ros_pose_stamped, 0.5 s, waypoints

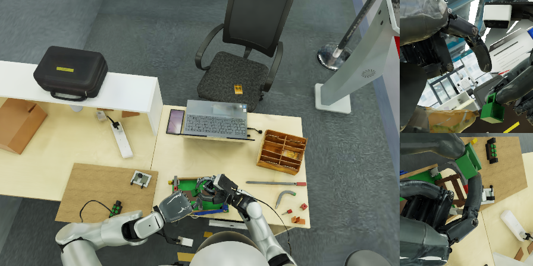R 350 52 289, -32 95 -7, 95 31 -7, 19, tips 28 113 124, 18 139 134, 2 107 74, -19 110 78, -39 109 74. L 296 77 317, 60 -23 -77, -42 73 -54, 46, tips 55 -105 119, 61 -158 129, 28 -105 68, 7 -114 72, -12 -119 68. Camera 74 43 1320, 46 1 -89, 5 -100 1
right_pose: {position: {x: 0.3501, y: 0.0516, z: 0.2888}, orientation: {x: -0.446, y: -0.580, z: -0.379, w: 0.566}}
right_gripper: {position: 0.0192}
right_thumb: {thumb_x: 0.0282, thumb_y: 0.1127, thumb_z: 0.1236}
right_index: {index_x: 0.0180, index_y: 0.1389, index_z: 0.1339}
right_middle: {middle_x: 0.0020, middle_y: 0.1071, middle_z: 0.0740}
right_ring: {ring_x: -0.0195, ring_y: 0.1100, ring_z: 0.0778}
right_little: {little_x: -0.0395, little_y: 0.1086, little_z: 0.0742}
left_pose: {position: {x: 0.2961, y: 0.0771, z: 0.3165}, orientation: {x: -0.300, y: 0.891, z: -0.217, w: 0.263}}
left_gripper: {position: 0.0463}
left_thumb: {thumb_x: 0.0552, thumb_y: -0.1053, thumb_z: 0.1190}
left_index: {index_x: 0.0613, index_y: -0.1582, index_z: 0.1294}
left_middle: {middle_x: 0.0284, middle_y: -0.1052, middle_z: 0.0676}
left_ring: {ring_x: 0.0073, ring_y: -0.1143, ring_z: 0.0721}
left_little: {little_x: -0.0124, little_y: -0.1195, little_z: 0.0682}

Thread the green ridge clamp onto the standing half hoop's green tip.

right_pose: {position: {x: 0.3294, y: 0.0578, z: 0.2899}, orientation: {x: -0.421, y: -0.575, z: -0.367, w: 0.597}}
right_gripper: {position: 0.0000}
right_thumb: {thumb_x: 0.0282, thumb_y: 0.1126, thumb_z: 0.1237}
right_index: {index_x: 0.0180, index_y: 0.1388, index_z: 0.1339}
right_ring: {ring_x: -0.0195, ring_y: 0.1100, ring_z: 0.0777}
left_pose: {position: {x: 0.2960, y: 0.0771, z: 0.3164}, orientation: {x: -0.301, y: 0.891, z: -0.217, w: 0.262}}
left_gripper: {position: 0.0511}
left_thumb: {thumb_x: 0.0552, thumb_y: -0.1057, thumb_z: 0.1187}
left_index: {index_x: 0.0611, index_y: -0.1576, index_z: 0.1294}
left_ring: {ring_x: 0.0073, ring_y: -0.1143, ring_z: 0.0719}
